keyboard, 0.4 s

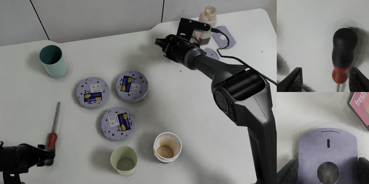R 147 911 554, 18 83 52, 94 0 -33, 61. L -264 868 182, 38 88 27, -92 38 5, 46. Camera 941, 0 92 39, 100 0 0

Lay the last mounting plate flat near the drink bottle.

R> d1 f5 s2 x9 L> x1
